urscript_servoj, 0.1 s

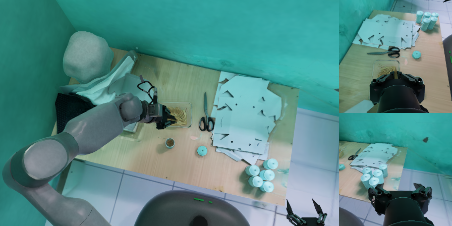R joints -111 77 72 136 14 -36 -42, 297 -332 111, 76 22 -60, 28 -96 -1, 97. L joints 112 41 -46 -99 -72 1 33, 470 211 114, 16 -51 -84, -97 -26 -3, 8. Camera 257 170 1236, 21 6 -98, 26 -97 -1
servoj([-1.9332, 1.3503, 1.2590, 2.3716, 0.2529, -0.6222, -0.7402]) # right
rq_move(0) # right
servoj([1.9507, 0.7124, -0.8047, -1.7224, -1.2608, 0.0226, 0.5697]) # left
rq_move(234) # left

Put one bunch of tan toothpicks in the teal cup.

servoj([1.9206, 0.5626, -0.7579, -1.7849, -1.2230, -0.0871, 0.5428]) # left
rq_move(241) # left
